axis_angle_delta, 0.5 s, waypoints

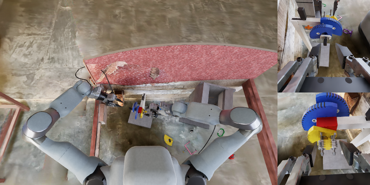R 408 -30 395, 18 66 -73, 97 -25 1, 48. L 442 143 466, -13 -76 -64, -98 17 -1, 30. Camera 53 30 1549, 40 -1 -91, -1 -100 0

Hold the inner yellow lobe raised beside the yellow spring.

right position: -0.3 -0.5 -0.6; rotation: 0.97 -0.23 -0.03 21.1; gripper: 4.9
left position: 0.0 0.0 0.0; rotation: -0.33 -0.41 -0.85 0.1; gripper: 3.1
